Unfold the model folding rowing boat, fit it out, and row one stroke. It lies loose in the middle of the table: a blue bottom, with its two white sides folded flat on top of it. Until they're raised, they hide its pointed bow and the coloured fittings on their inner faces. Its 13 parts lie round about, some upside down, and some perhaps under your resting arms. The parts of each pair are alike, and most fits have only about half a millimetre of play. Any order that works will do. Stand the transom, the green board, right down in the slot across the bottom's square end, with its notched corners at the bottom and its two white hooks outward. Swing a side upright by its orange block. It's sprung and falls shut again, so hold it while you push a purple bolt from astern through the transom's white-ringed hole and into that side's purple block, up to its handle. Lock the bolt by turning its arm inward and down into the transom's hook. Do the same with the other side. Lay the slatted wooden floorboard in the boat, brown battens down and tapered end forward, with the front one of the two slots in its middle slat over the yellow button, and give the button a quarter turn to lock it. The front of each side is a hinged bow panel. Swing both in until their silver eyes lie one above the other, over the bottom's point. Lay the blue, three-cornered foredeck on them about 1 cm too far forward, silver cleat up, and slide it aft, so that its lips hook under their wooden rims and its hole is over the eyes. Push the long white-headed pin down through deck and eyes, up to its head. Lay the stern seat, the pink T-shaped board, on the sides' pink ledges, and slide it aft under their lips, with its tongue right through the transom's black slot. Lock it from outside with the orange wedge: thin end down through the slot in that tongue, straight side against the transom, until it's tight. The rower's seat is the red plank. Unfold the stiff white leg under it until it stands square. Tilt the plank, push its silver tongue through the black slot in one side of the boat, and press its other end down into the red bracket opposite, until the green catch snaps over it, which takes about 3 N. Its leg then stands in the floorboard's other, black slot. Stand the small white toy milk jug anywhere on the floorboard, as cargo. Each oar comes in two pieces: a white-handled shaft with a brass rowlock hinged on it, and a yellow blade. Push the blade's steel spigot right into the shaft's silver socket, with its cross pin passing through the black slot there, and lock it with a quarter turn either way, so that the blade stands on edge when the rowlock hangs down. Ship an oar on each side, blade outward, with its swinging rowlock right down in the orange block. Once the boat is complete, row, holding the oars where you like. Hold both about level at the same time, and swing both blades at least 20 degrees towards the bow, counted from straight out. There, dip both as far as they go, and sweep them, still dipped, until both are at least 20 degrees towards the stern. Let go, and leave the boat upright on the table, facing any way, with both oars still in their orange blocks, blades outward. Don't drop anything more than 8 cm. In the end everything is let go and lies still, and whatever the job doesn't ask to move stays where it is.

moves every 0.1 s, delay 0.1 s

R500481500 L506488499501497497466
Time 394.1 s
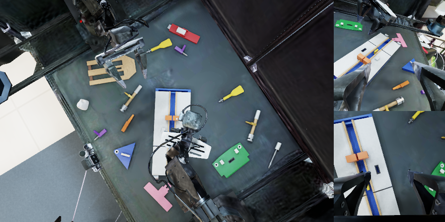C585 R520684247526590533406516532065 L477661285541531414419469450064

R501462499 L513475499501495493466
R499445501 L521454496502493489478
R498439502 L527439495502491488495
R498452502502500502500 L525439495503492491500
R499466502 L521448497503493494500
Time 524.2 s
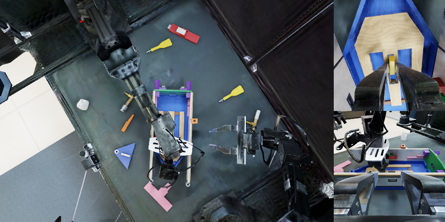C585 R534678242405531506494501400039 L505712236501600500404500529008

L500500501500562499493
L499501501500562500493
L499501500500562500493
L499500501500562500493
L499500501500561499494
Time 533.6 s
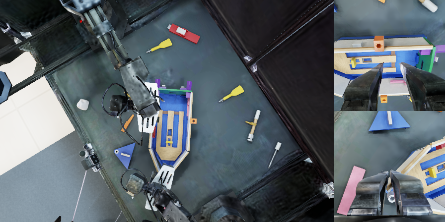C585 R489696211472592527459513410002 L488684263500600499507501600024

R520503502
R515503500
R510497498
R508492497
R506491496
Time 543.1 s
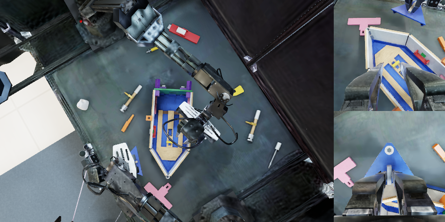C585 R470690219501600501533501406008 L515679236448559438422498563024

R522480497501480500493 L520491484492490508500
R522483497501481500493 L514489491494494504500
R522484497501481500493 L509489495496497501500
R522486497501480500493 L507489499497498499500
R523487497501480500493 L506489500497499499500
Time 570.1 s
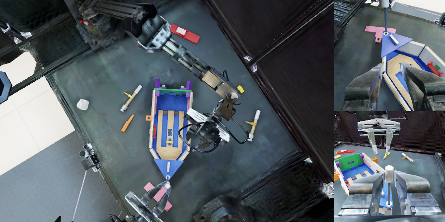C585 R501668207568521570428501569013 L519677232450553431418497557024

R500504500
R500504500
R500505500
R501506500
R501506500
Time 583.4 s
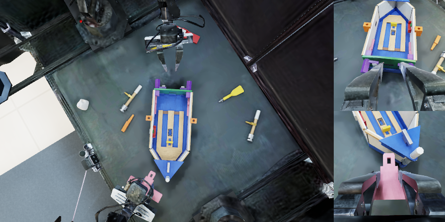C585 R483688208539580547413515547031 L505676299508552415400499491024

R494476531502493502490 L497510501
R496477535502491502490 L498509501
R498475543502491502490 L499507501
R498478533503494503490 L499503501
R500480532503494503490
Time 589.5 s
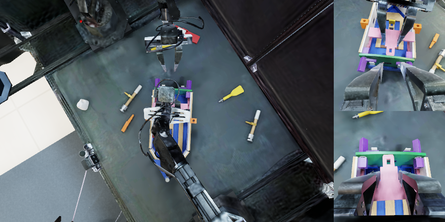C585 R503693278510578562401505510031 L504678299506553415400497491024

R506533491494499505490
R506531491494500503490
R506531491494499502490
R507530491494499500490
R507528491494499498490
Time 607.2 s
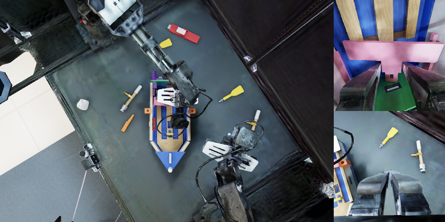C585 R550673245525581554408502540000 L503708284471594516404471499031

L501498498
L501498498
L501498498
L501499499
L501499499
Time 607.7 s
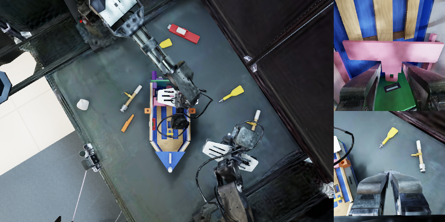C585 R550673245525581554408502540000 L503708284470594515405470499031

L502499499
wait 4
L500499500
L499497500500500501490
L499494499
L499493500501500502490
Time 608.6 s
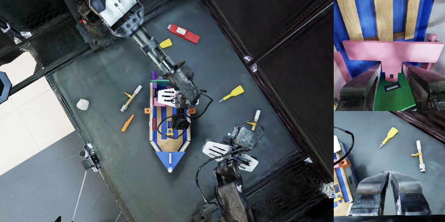C585 R550673245525581554408502540000 L503707283470594515405470499031

L499492499
L498492498
L498492498
L499491499
L499490498
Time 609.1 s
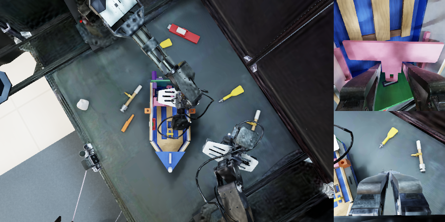C585 R550673245525581554408502540000 L503704283469593517405468498031

L499488498
L499488498
L499487497
L499486497
L500485497
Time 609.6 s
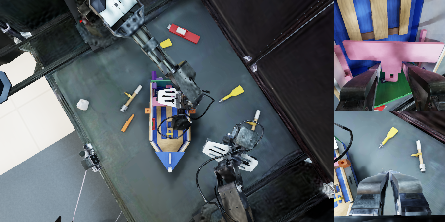C585 R550673245525581554408502540000 L503702283468593517405468497031

L500484497498501498490
L500483497498501497490
L502485496498501495490
L503488497499500494490
L502490496499500494490
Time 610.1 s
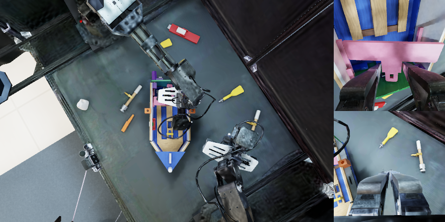C585 R550673245525581554408502540000 L504699283470594517405470497031

L504491497499501495490
L502493498498501496490
L501494499
L500494499
L499494501
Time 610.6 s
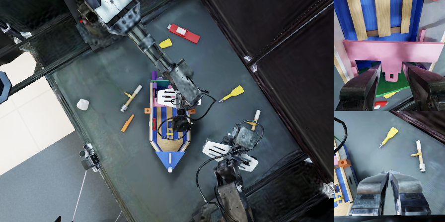C585 R550673245525581554408502540000 L505698282475595516403475498031

L498495502
L498496501
L498498500
hold
hold
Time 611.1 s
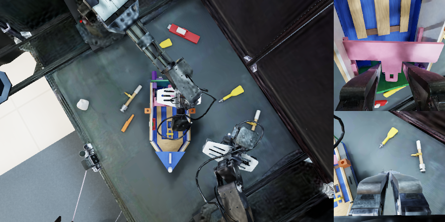C585 R550673245525581554408502540000 L505697282475596516403475498031

hold
hold
L500502500500500498490
L500503499500500497490
L500506500500500494490
L500507500500500492490
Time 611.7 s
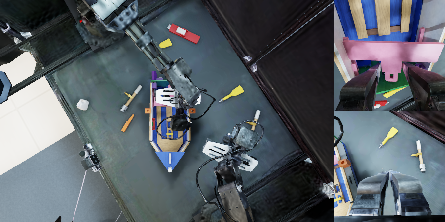C585 R550673245525581554408502540000 L505698282479596516402479498031

L499508499500500491490
L500508500500500491490
L500508500500500490490
L500508500500500490490
L500508500500501490490
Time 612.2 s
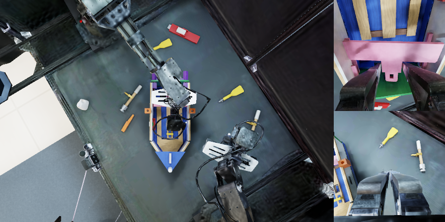C585 R550673245525581554408502540000 L504701282494599516400494498031

L500508500500501490490
L501508501501500490490
L501507501501500490490
L501506500500501492490
L500505500500501494490
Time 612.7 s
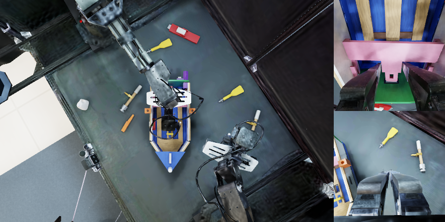C585 R550673245525581554408502540000 L504704282507599516400507498031

L501504501500500496490
L501502501
L501501501
hold
L501502500
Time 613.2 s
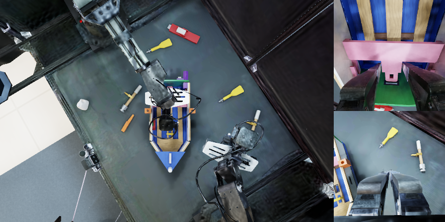C585 R550673245525581554408502540000 L504704282510598515401510498031

L501502500
L500502501
L499503502
L499502503
L499502505
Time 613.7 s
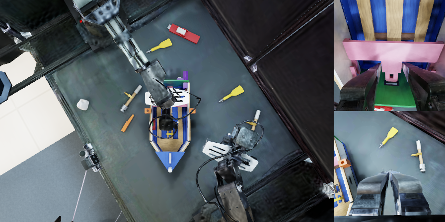C585 R550673245525581554408502540000 L504705283510598515401510498031

L500501506
L500501507
L501501507
L501501508
L501501510
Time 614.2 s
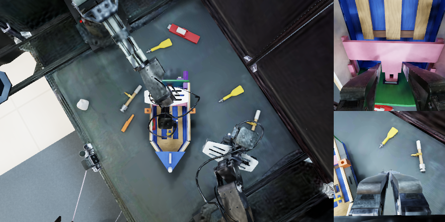C585 R550673245525581554408502540000 L504704284511598515401511499031

L501501510
L501501513
L501501514
L501501512
L502502512
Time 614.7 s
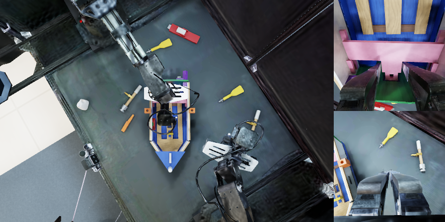C585 R550673245525581554408502540000 L504704287511598515401511499031

L502502512
L502502514
L503502513
L504502513
L504502512
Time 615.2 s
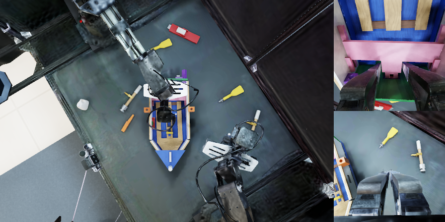C585 R550673245525581554408502540000 L503705290511598515401511499031

L504502510
L503502507
L503502506
L504502506
L504502506
L504502505
L504502506
L503502505
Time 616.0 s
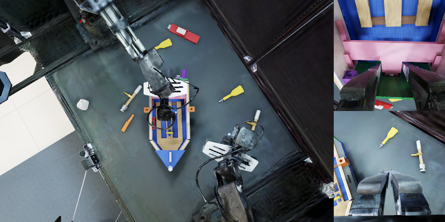C585 R550673245525581554408502540000 L503705291510598515401511499031

L503502505
L502502505
L503501504
L502501502
L501501502
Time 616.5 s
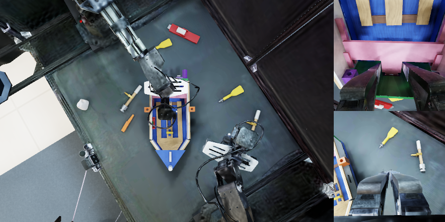C585 R550673245525581554408502540000 L504705291510598515401511499031

L501501502
L500502501
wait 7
L500501502
L500501504
L500501505
L500500505501499500490
L500501505
L500500504
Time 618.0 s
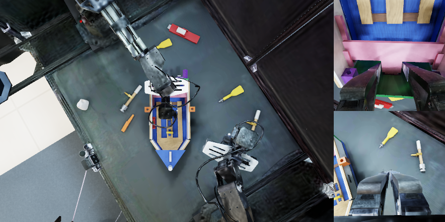C585 R550673245525581554408502540000 L504705292510598516401511498031

L500500503
L500500503
L500500503
L500501503
L500501503
L500501503
L500501504
L500501504
L500500503
L500500503
L500500503
L500500502
L500500501
L500500501500500500516
L500500501500500500516
L500500501500500500514
L497499496
L496499495
L495499495
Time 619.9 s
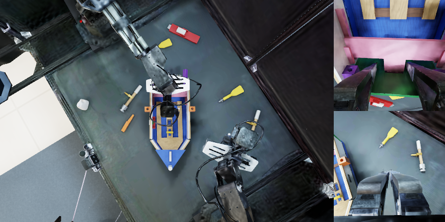C585 R550673245525581554408502540000 L505705294510598516401511497046

L496499496
R486502501499501501532 L495492495
R473503501499501501532 L495485494
R460504502498500501523 L494477493498500500500
R456501504499500501505 L495471491496500499500
R457501504498501501500 L496467489494500499500
R470499504 L497474489495501498500
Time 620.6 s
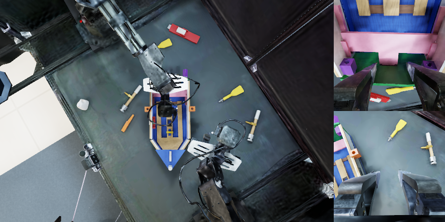C585 R536676245524583550409502542031 L502699294508598516400509496046

R470498504499501501500 L490473488492501498500
R466498504 L484470486488501499500
R457498504499501502500 L477467488486500499500
R467498503 L482476490489501500500
R469498503499501502500 L481478491489501500500
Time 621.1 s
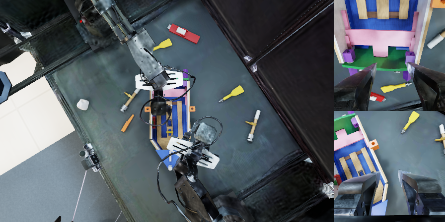C585 R521677246524585547410502543031 L495688291508600502400508495046

R465499503499502502500 L477478491487501500500
R458499503499502502500 L473475489484501499500
R467499502 L480481490488501500500
R467500502499501501500 L480484491489501500500
R465501503499502502500 L477485491487500500500
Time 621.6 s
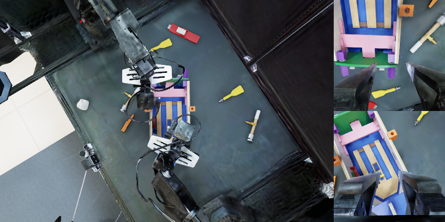C585 R508679246524586545410502544031 L488682289508599487400507493046

R458502502498501502500 L472482489484500500500
R468500501 L479486490488501500500
R469502502500501502500 L479488490489501500500
R466505503499502502500 L477490491487500501500
R458506503499502502500 L473488489485500501500
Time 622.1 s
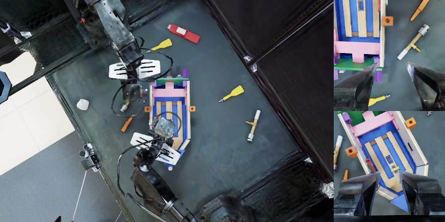C585 R494683247523588542411502546031 L478676287507595469400505492046

R469503501 L480491491489500500500
R470505501500501502500 L480494491489500500500
R468508502499502503500 L477495490487500501500
R461511502499502503500 L472495489485500501500
R472507501 L480496491489500501500
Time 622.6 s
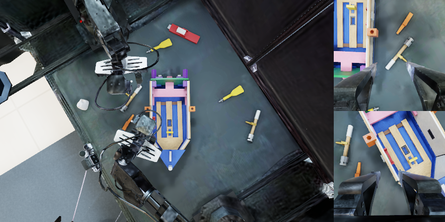C585 R480689248523589538412502548031 L468674284507588452401503490046

R472508501 L480499492489500501500
R469512502500501502500 L478501492488500501500
R465516502499501502500 L473501490485500501500
R473509501 L480501492489501501500
R476509501500501502500 L486501493492500501500
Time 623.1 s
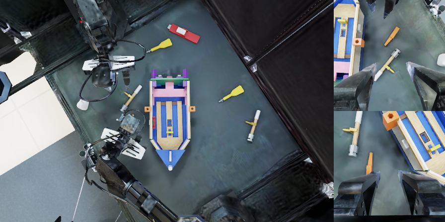C585 R468697248523590536412503548031 L459674282506578438400500490046

R476510502500502503500 L490502494495500501500
R476511502 L490501494495500500500
R479508501 L491501495496501500500
R482505501 L493501496496500500500
R487499500 L495501496
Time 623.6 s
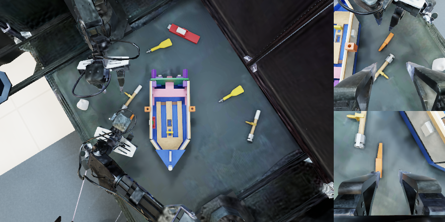C585 R460706249522591535413503549031 L456675281507574433401499490046

R489497501 L497500496
R489497501501501502500 L498500496
R490498501 L499499496
R490496501 L499500497
R490496501 L499500497
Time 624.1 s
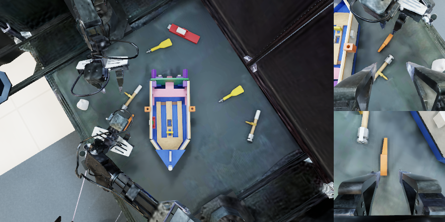C585 R457709249523591534413503550031 L455675281507573432401499490046

R489496500501500503500 L499500497
R491495500 L499500497
R493492500 L499499498
R494491501 L500498498
R495490501 L501498499
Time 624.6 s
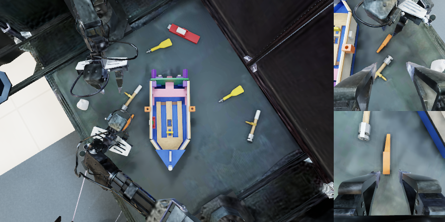C585 R456710249522592534413503550031 L455675280506573432401499490046

R495490501 L501498499
R495490500 L501498499
R494490500 L501498499
R496491500
R497492501
R499493501
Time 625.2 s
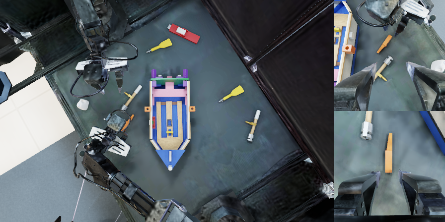C585 R455709249521592534413501550031 L455675280506573432401499490046

R500494502
R500494502
R500495501
R500497501
R500498501
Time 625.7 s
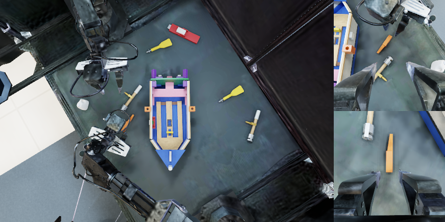C585 R455708249521592535413501550031 L455675280506573432401499490046

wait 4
R501507502
R502512504
R502516503
R504517502
R507519501498501497500
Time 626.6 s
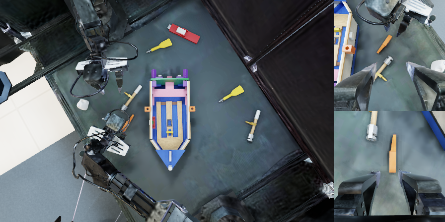C585 R453708250518591537413497549031 L455675280506573432400499490046

R508522501497501496500
R508524502498501497500
R508522503498501497500
R507521503498500498500
R509522503498500497500
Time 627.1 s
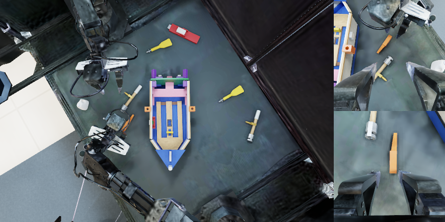C585 R453711250518591536413498549031 L455675280506573432400499490046

R508520502498500497500
R510519500498501496500
R509516500498501497500
R509516500498501497500
R509516499498501497500
R509516499498501497500
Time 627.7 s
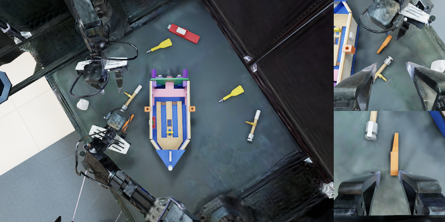C585 R454714250519591536413499549031 L455675280506573432400499490046

R507512500498500497500
R505507500
R503504499
R501502500
hold
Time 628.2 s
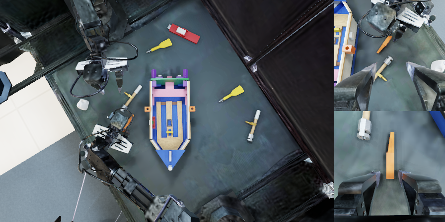C585 R455716251521591535413501550031 L455675280506573432400499490046

hold
hold
R500500499500500500469 L505499504499500500500
R500500499500500500469 L511499509497500500500
R500500500500501500481 L519499516495499500500
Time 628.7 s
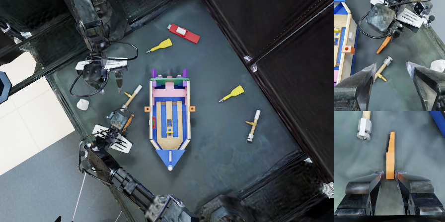C585 R455716251521591535413501550013 L457673281506571430400500492046

R500500500500501500488 L523501522494498501500
R500500499500500500488 L525504525493498502500
R499500500500500500488 L525505526492498503500
L525508527491497504500
L526509527490497504500
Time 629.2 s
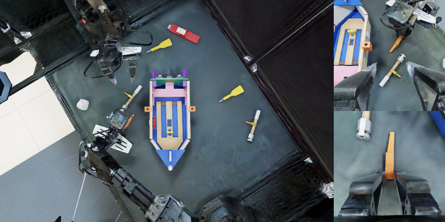C585 R456716251521591534413501550013 L468673289507563423400501492046

R499493500 L526513527490498504500
R499487500 L527515527490498504500
R499486501 L518514521492498504500
R498478507501502504490 L517515520492498504500
R496470511501503506490 L517518520491500503500
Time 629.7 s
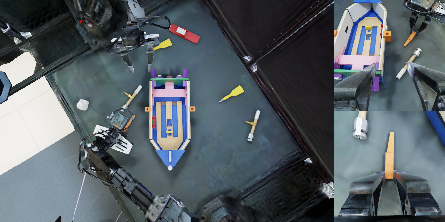C585 R457716250523592532414504551013 L480678299507553416400501492046

R496464515501504507490 L520519522490499504500
R498463521501507510490 L520521523490499504500
R498463526500509512490 L519522521490500503500
R499464529500510514490 L523522522490499502500
R498470522501507511490 L516513515492499501500
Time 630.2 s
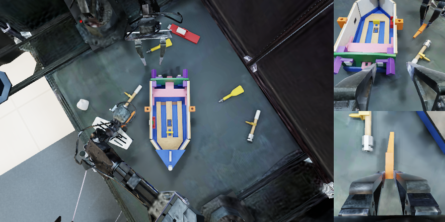C585 R457707258516595527421496561013 L492689310506542409400497492046

R498469522501507511490 L516513514492499501500
R497467523500507512490 L517517515492500500500
R499465527500509514490 L521522520491499501500
R501472522501507510490 L513514514493499501500
R502470526500508512490 L510511511494499501500
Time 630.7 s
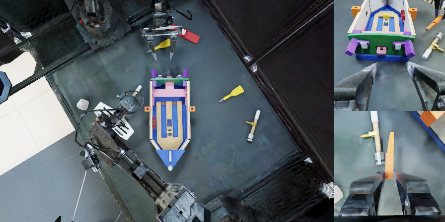C585 R458701265507597524429488569013 L500697316507534406400495491046

R501465529499509515490 L509511509494500500500
R501470526499508514490 L507509508495500500500
R507473531499509514490 L502503505496500500500
R507472532498509516490 L498498502
R505477526498507513490 L496496500
